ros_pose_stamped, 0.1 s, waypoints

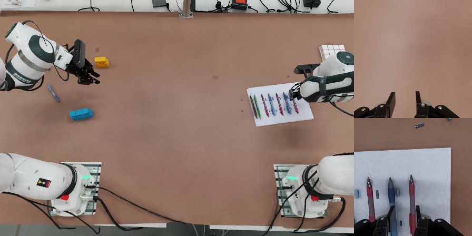R 404 -553 46, 0 -1 -100, 8 -100 1, 37. L 447 427 164, -3 -50 -86, -98 -16 12, 36. Camera -38 56 1038, 32 0 -95, 0 -100 0
right_pose: {position: {x: 0.4040, y: -0.5528, z: 0.0463}, orientation: {x: 0.999, y: 0.040, z: 0.002, w: 0.005}}
right_gripper: {position: 0.0373}
left_pose: {position: {x: 0.4469, y: 0.4268, z: 0.1639}, orientation: {x: 0.745, y: -0.614, z: 0.155, w: 0.210}}
left_gripper: {position: 0.0358}

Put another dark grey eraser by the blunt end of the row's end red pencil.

right_pose: {position: {x: 0.3819, y: -0.4708, z: 0.0491}, orientation: {x: 0.998, y: -0.059, z: -0.003, w: 0.000}}
right_gripper: {position: 0.0377}
left_pose: {position: {x: 0.4521, y: 0.5073, z: 0.1736}, orientation: {x: 0.684, y: -0.704, z: 0.136, w: 0.136}}
left_gripper: {position: 0.0361}
